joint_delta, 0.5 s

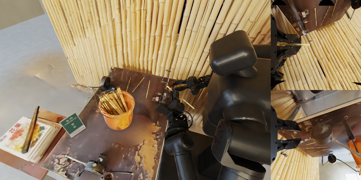R joints 85 -20 -4 -155 65 30 13, 192 -339 97, 72 -19 -67, 63 -22 74, 30. L joints -3 43 -55 -136 86 17 8, 205 -153 222, 18 -97 -13, -43 -20 88, 8. Camera 251 476 840, 22 -66 -72, -95 -32 0

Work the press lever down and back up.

R404514638552866605643501 L572460463621429465365492
